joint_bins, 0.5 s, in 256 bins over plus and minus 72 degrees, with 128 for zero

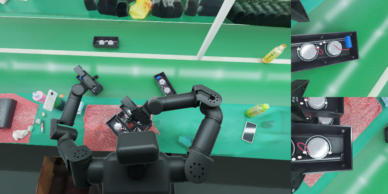R joints -92 -31 97 -126 -145 31 -69, 312 42 209, 25 24 -94, 69 -73 0, 92. L joints -42 41 -32 -77 108 33 74, 587 403 108, 40 31 -86, 65 -76 3, 108. Camera 51 -47 1244, 34 2 -94, 0 -100 -2

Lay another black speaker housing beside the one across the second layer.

128 128 128 128 128 128 128 123 123 121 127 139 124 121 129 255
